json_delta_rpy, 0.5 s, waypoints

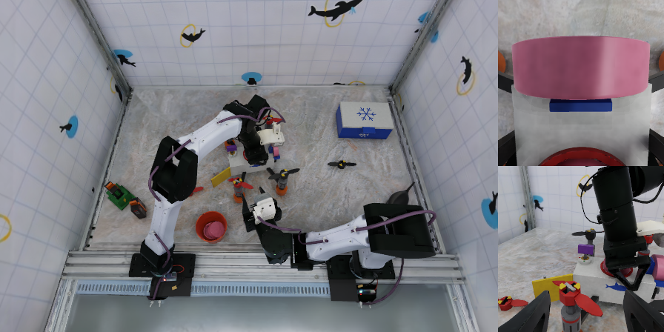R 162 25 196, 93 36 -3, 36 -93 2, 52. L 360 -2 93, 6 -31 -95, -98 -20 0, 75. Camera -172 14 950, 49 2 -87, 1 -100 -2

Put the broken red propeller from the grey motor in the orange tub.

{"right": {"position": {"x": -3.0, "y": 12.5, "z": -72.7}, "rotation": {"roll": 0.8, "pitch": -0.1, "yaw": 0.2}}, "left": {"position": {"x": 0.4, "y": 0.2, "z": 3.6}, "grip": 1.00}}
